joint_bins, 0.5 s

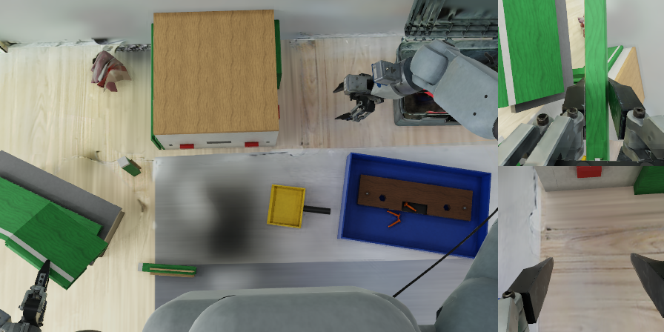R joints 6 53 -89 52 45 13 -45, 501 -203 128, 0 53 -85, 100 0 0, 69. L joints 170 -30 -46 -109 -138 -23 54, 127 442 298, 88 -6 -48, 44 -32 84, 18. Camera 133 31 1330, 18 -1 -98, -3 -100 0

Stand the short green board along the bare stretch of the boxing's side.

128 128 128 128 128 128 128 177 121 119 118 103 173 127 80 0
